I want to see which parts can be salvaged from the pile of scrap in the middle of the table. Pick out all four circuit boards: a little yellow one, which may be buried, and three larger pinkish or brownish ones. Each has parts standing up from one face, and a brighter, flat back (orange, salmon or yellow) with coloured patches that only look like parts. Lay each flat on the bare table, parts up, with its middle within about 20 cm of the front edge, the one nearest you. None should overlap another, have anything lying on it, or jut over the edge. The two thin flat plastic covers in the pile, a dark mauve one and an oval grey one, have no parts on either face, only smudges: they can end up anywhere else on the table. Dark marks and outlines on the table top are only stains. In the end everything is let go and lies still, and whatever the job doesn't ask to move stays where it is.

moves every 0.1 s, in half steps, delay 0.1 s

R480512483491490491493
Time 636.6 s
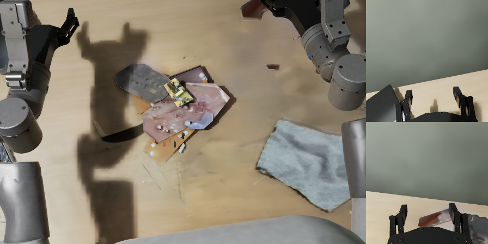C574 R548674369474531591596498528072e580664229 L438677357504531595600499496072e444667215

R459524466480480483493
R449524460479474481489
R449522462479474479493
R451524462479476479489
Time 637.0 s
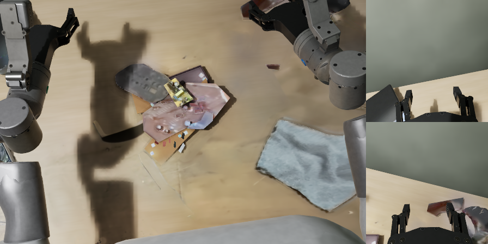C574 R540679362466547582591493542062e585663231 L438677357504531595600499496072e444667215

R449520462481474479493
R451522462481474479489
R451522462479474479493
R449522462479476481489
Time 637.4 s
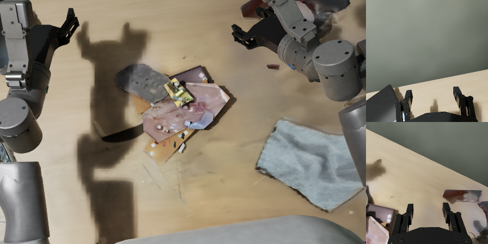C574 R530685353461564566580488559050e590660239 L438677357504531595600499496072e444667215

R453522465479476479493
R453524465479482479489
R454526467484486484492
R467512479488494488495
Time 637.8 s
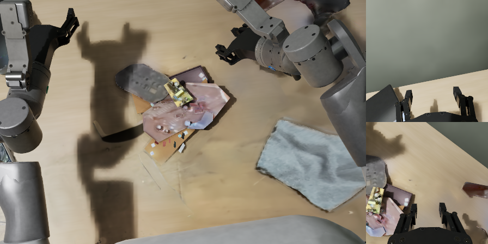C574 R520691345463579549569488572037e593656250 L438677357504531595600499496072e444667215

R471514478484510486495e562402616
R462520468475522476500e542392644
R465538452467530463500e503394656
R469556435457538451500e455418641
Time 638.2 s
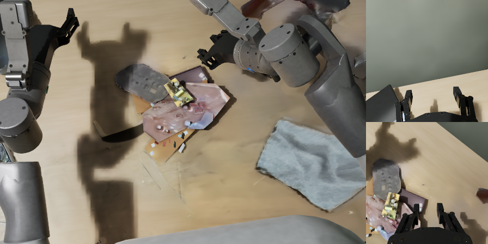C574 R511691343461580546568492572031e593652258 L438677357504531595600499496072e444667215

R491558438459534451500e458424621
R490562428455532447500e435434614
R493558426458530445500e425430612
R494552430461526448500e428408617
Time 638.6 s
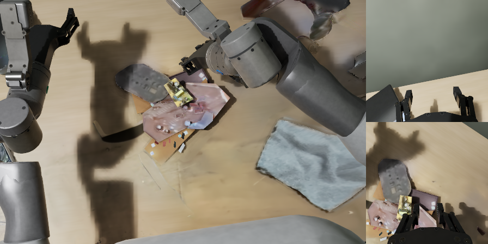C574 R504695338472588539577496564031e589645271 L438677357504531595600499496072e444667215

R506536448470520455500e445412599
R511524465479516463500e450418582
R506512487490512474500e459434559
R494504499496506485500
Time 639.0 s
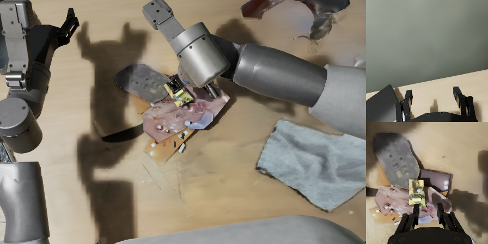C574 R502702328496597523582491556031e580633285 L438677357504531595600499496072e444667215

R490504499497504492500
R490504497497504495500
R493504495497504495500
R490504497497506495500e477466521
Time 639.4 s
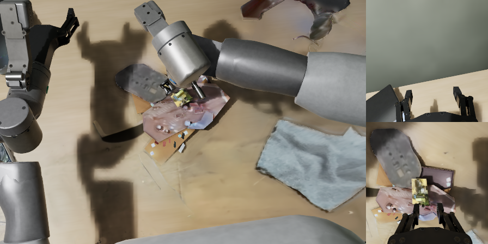C574 R500703327502598520584488554031e575628289 L438677357504531595600499496072e444667215

R490504497497504493500e475464521
R497498504
R499498504
hold
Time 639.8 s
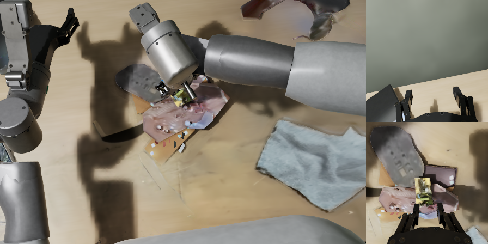C574 R499704326505598517584486552031e571623292 L438677357504531595600499496072e444667215

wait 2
R498508500500492500500
R496516497500482500500
R495522493498478498500
R496524489498478498500e490472513
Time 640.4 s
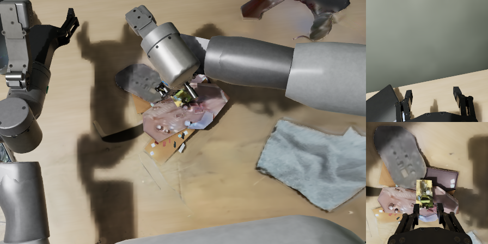C574 R498706326504598518580486559031e571623292 L438677357504531595600499496072e444667215

R499530494498488498500e490470513
R509528509503496496500
R505526505
R502522498
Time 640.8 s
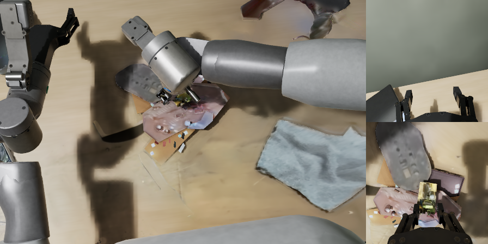C574 R498711326504598518575485565031e569620293 L438677357504531595600499496072e444667215

R501514496500500500489
R502508498500500500489e497488506
R500504498498500500473e497486506
R500498502500498500479
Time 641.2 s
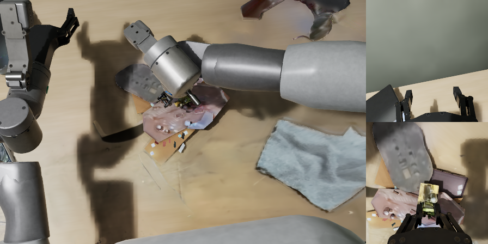C574 R498714325504598518575486564020e569620293 L438677357504531595600499496072e444667215

R500498500500500500481
R500500500500500500482
R500500500500500500482
R498486498
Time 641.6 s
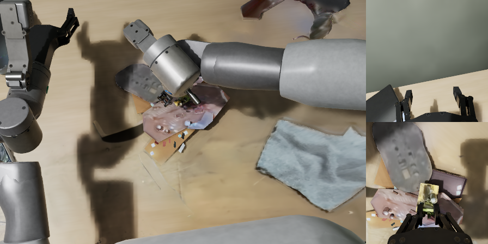C574 R498713326504598518575485565019e568619294 L438677357504531595600499496072e444667215

R496472497
R495446503
R499426504
R499448506
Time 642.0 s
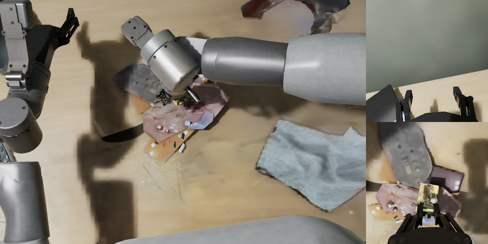C574 R498707324504598517575486565019e569616295 L438677357504531595600499496072e444667215

R497480506e501476506
Re497486504
hold
hold
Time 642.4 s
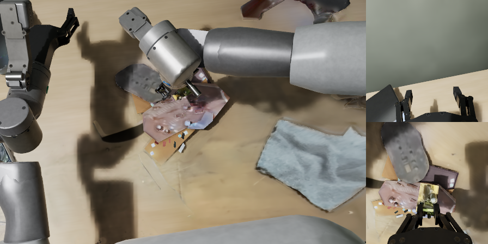C574 R498702325504598518575486565019e571612296 L438677357504531595600499496072e444667215

hold
R516506476498490502490
R531512452498480502490
R546518438496476499490
R529514454496484499490e531486498
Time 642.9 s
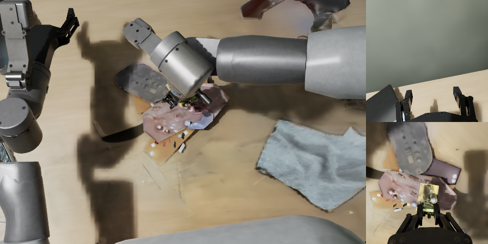C574 R501703320501598518569486571019e575612295 L438677357504531595600499496072e444667215

R529514456496484499490e528482500
R535510453498478500490
R543516440494476499490
R528512458496486499490
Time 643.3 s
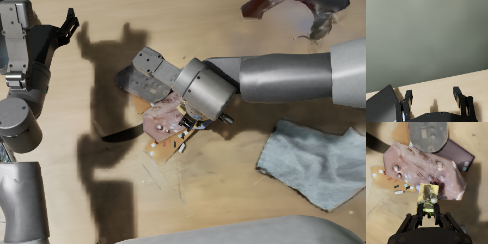C574 R508706310499599516558488581019e583611294 L438677357504531595600499496072e444667215

R531514456496486499490
R536516447496480501490
R544520434494476501490e538488489
R529512454494484499490e519482497
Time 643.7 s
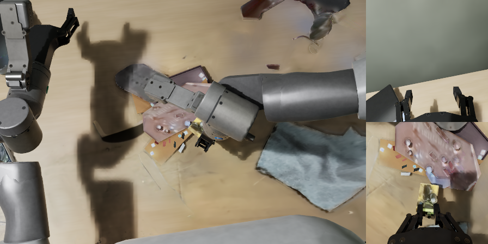C574 R514708300496599513547490588019e590611292 L438677357504531595600499496072e444667215

R530508460496484497490
R536512451498480500490
R544518434494478499490
R531514452494486499490e517484496
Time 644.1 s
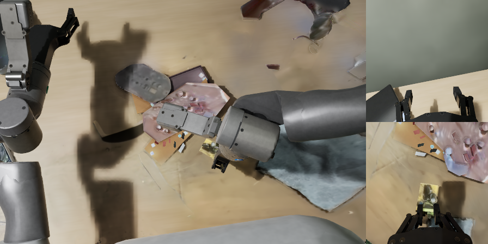C574 R520711291494599511534492594019e595609291 L438677357504531595600499496072e444667215

R531512456496484499490e512480498
R535512453498478502490
R544516436494478501490
R530510458496486499490
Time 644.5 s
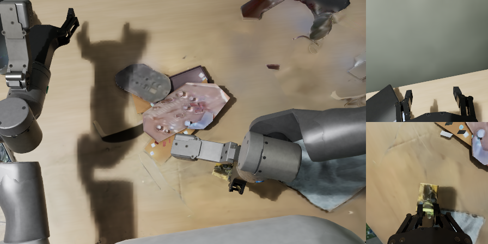C574 R526713281492599507520495598019e599607289 L438677357504531595600499496072e444667215

R529510456496486499490e508488497
R534514448496480499490e513488496
R546516436494476499490
R530510458496486499490
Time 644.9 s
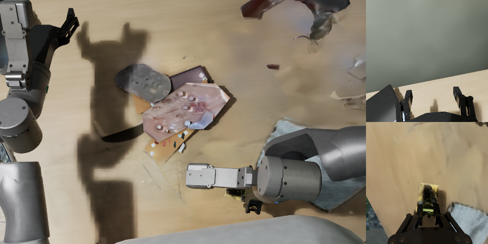C574 R533716271491600504507497600019e603605288 L438677357504531595600499496072e444667215

R530510458496486499490
R531512456498482500490
R536512451496484499490e527514480
R526510461496486499490e530516476
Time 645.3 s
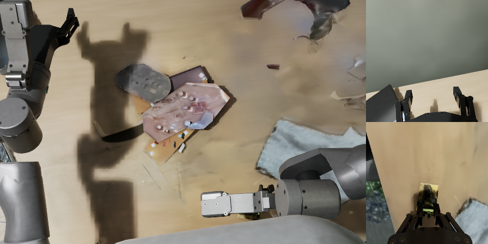C574 R538718263491600502494498600019e605605286 L438677357504531595600499496072e444667215

R521508465494492499490
R511512479
R508518487
R505520493500498498490e508524487
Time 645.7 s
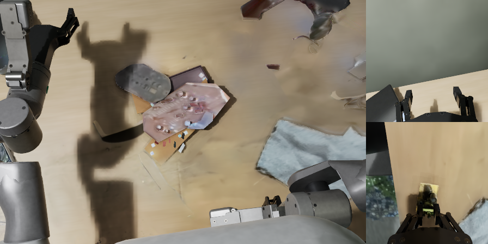C574 R542720258491600499489500599019e609607283 L438677357504531595600499496072e444667215

R505518493e513526484
R505516491
R505516495498500500490
R503516496
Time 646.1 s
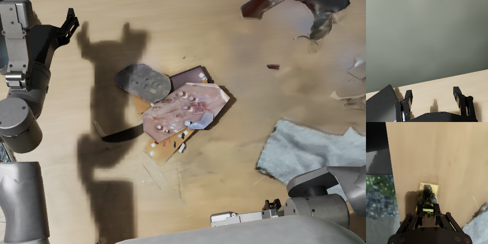C574 R542723257491600499488500599019e610611281 L438677357504531595600499496072e444667215

R505510495e508512489
R503504494e510510487
R503502496
hold
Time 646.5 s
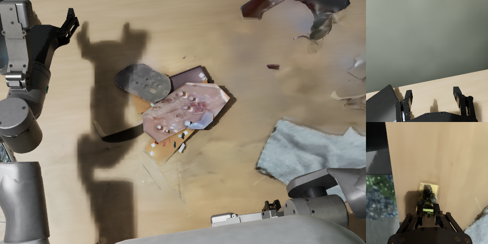C574 R542725256491600499487500599018e610612280 L438677357504531595600499496072e443667215

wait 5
R500500500500498500514 L524512485495510505491
R500498500500498500511 L549524471488522512491
R502498500500500500509 L545524472490520511494
R500494500 L543522472490520511490
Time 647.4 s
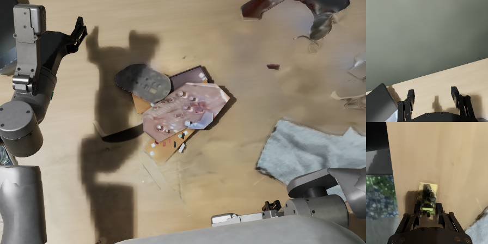C574 R543725256491600499487500599028e610612280 L444680354511535593599504487065e441667213

R500488500 L551528467488524514491
R500488502e512500490 L542522474490518511494
R505466509499502504500e531480478 L542522474490518511490
R508442511499506506500 L549526469490522513490
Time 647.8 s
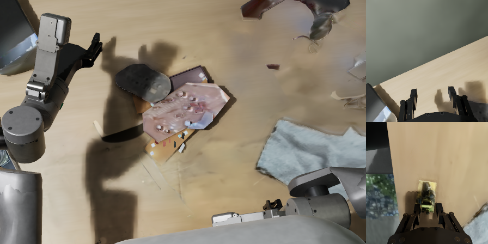C574 R543723256491600498487500599029e613611278 L453684348520543588596510473054e435665211

R507440519503508507500 L545522470490520511494
R519456535504512513500 L547524469490522511490
R533466549503520519500 L553526467488524514490
R533476547504518515500e566468411 L542522474490518513494
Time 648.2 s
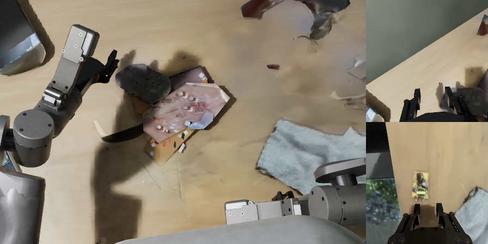C574 R546713261483599500494499600029e622602270 L463690342529552580589515458042e430664211

R531476547504518517500e560480398 L546516476492520511490
R533472547503522521500 L553524469490524513491
R534478545504520515500 L542518474490520511494
R531478547504520515500 L542520474490520511490
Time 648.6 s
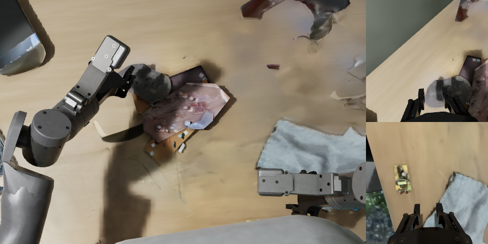C574 R552708270471596505508497600029e634596250 L473695336536560571581518444030e426662213

R535474554503522521500 L551522471490524513491
R533478547504518515500 L544520476492520511494
R535478550506518515500 L542520476492520511500
R532472555505520521500 L549526469488524514500
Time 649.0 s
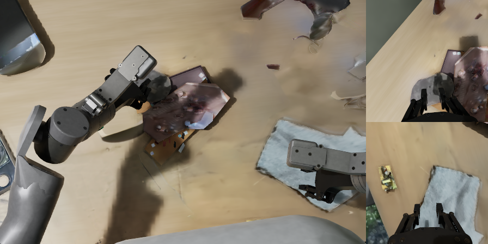C574 R558703279460591511521498598029e638594236 L482699330541568561570520431021e423661218

R533478547504518515500 L542520476490518511500
R531478547504518515500 L540518478492518511500
R529474547504518517500e501488478 L543524472490520513500
R535478548504518513500e500486486 L542520476490520511500
